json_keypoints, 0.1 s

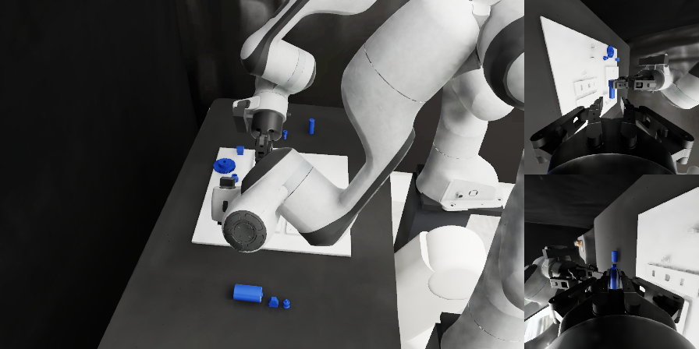R 474 -46 158, 0 87 -50, 0 -50 -87, 13. L 446 19 180, 0 -86 -50, 0 -50 86, 37. Camera 345 798 880, 11 -76 -64, -99 -15 0
{"right": {"points": [474.7, -150.2, 217.2, 474.2, -37.8, 172.0, 474.3, -54.4, 143.1]}, "left": {"points": [445.9, 122.8, 240.0, 446.4, 4.8, 204.3, 446.2, 33.3, 155.2]}}

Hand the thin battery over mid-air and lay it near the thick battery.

{"right": {"points": [472.7, -150.6, 218.6, 472.2, -41.6, 167.5, 472.2, -51.6, 150.2]}, "left": {"points": [447.4, 116.2, 234.9, 447.7, -1.8, 199.3, 447.1, 26.6, 150.2]}}
